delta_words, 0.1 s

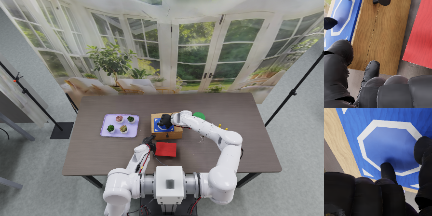R -8 1221 689, -16 97 -19, 79 2 -61, 39, tips 4 -118 198, 8 -172 195, -2 -123 118, 10 -123 107, 24 -120 99. L -87 1233 595, 55 6 83, -22 97 8, 30, tips -23 120 197, -22 160 196, -28 122 116, -12 121 111, 6 120 103. Camera 1365, -2 82 57, 100 2 0

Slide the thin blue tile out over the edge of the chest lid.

R right 0 tipaway 0 open 1t500500500i500500500 L right 0 tipaway 0 close 1t500500500i500500500
